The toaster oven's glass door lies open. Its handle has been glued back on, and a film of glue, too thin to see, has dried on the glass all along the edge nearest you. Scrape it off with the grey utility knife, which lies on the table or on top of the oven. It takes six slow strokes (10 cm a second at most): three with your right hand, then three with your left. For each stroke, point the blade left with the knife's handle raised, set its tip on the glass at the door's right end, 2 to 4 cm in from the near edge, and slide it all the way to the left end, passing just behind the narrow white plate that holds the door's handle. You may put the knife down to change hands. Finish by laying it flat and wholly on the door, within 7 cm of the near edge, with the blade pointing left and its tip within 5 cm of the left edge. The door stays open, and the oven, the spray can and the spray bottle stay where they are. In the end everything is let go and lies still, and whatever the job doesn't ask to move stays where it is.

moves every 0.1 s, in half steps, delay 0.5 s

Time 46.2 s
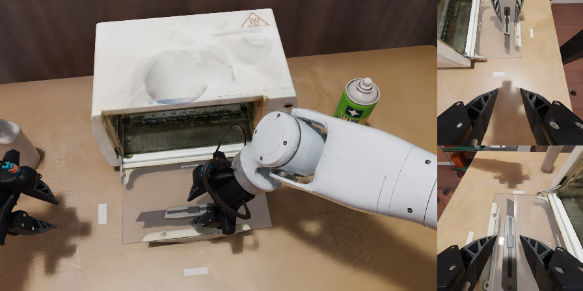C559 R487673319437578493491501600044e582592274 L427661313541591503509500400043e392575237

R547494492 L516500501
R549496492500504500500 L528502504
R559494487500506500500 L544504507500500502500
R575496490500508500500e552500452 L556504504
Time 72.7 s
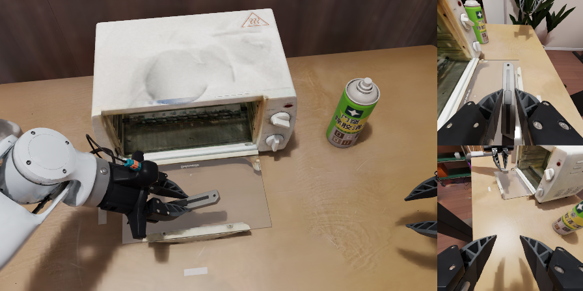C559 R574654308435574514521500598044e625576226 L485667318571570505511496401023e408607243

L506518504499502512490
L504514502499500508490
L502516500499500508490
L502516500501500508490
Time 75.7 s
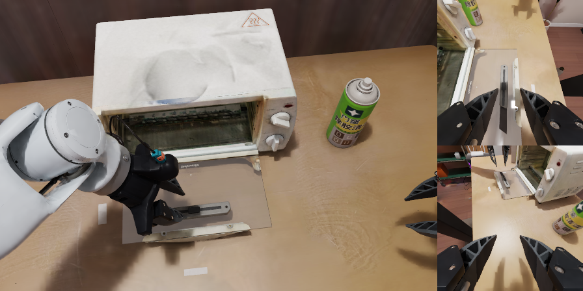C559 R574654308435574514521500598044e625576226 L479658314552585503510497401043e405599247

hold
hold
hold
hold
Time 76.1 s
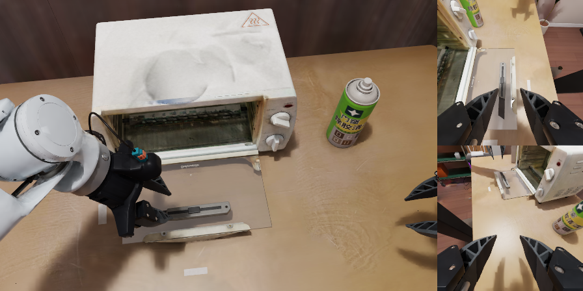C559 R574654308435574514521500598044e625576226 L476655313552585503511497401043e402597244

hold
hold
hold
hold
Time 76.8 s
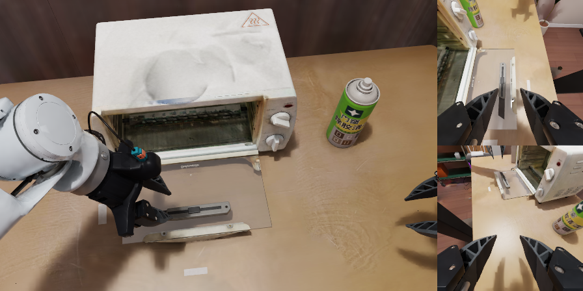C559 R574654308435574514521500598044e625576226 L476654313552585503511497401043e402597244

done
